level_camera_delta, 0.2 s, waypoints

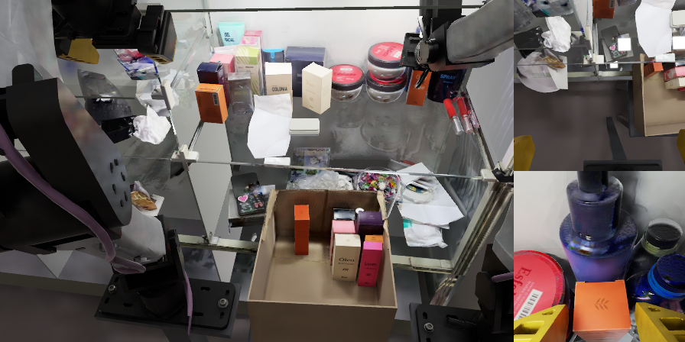R 312 422 728, 27 49 83, 95 0 -31, 44. L -197 247 479, 7 88 46, 99 0 -15, 94. Camera 552, -6 71 70, 100 8 0

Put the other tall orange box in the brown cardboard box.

R500514502498499500499 L500500500
